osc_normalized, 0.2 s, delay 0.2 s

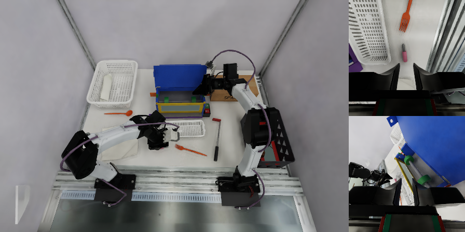R 427 -92 206, 24 91 -33, 68 -40 -62, 30. L 180 99 66, 1 -40 -92, -100 -7 1, 39. Camera -171 2 960, 51 2 -86, 3 -100 0

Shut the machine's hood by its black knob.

[0.043, -0.058, 0.039, 0.067, 0.158, -0.135, 0.29, 0.000, 0.001, -0.002, 0.000, 0.000, 0.000, 0.09]
